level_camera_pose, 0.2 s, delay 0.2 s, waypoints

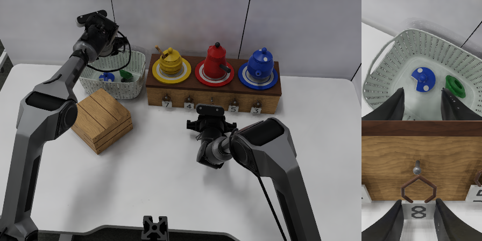R 94 859 687, 8 36 93, 100 -1 -8, 29. L -236 728 814, -21 82 53, 93 0 37, 34. Camera 891, 0 79 61, 100 0 0
R524715422508536593600499492029 L441682454479582553593500537034

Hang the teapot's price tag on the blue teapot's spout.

R527703415483551584597524505000 L441682453479582553593500537034
